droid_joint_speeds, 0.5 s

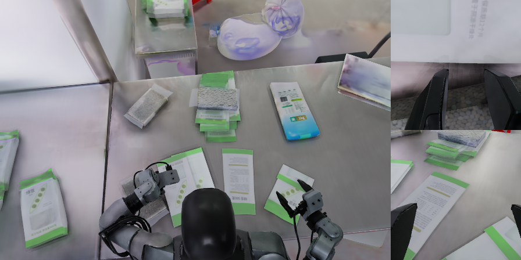R joints 19 -21 -63 -36 34 38 70, 176 -276 163, 87 40 -29, 40 -92 -5, 82. L joints -52 66 -47 -27 -1 71 -69, 236 171 24, 3 -14 -99, -96 -26 1, 29. Camera -17 29 1001, 46 0 -89, -5 -100 -2

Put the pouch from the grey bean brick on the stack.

[0.00, 0.00, 0.00, 0.00, 0.00, 0.00, 0.00, 0.00, 0.05, -0.03, -0.01, 0.05, 0.01, -0.04, 0.05, 0.63]
